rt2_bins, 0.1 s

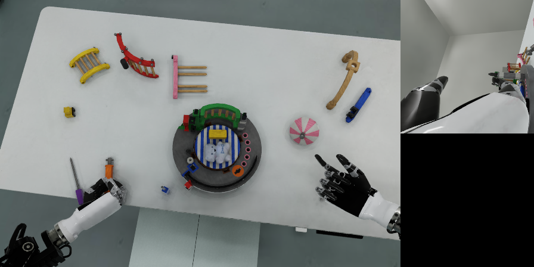R 352 -267 111, 74 57 36, 20 32 -93, 64, tips -26 122 205, -30 198 211, -39 127 163, -60 130 156, -82 134 150. L 274 261 -31, 77 11 -63, 15 -99 1, 15, tips 28 117 189, 30 170 199, 37 127 148, 58 132 142, 80 136 135. Camera 184 -1 773, 29 4 -96, 9 -100 -1

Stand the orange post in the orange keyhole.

0 128 128 128 128 128 128 66 128 128 128 128 128 128 128 128 128 128 128 128 128 128 128 128 126 137 130 125 126 255 128 128 128 128 128 128 128 128 128 128 128 128 128 128 128
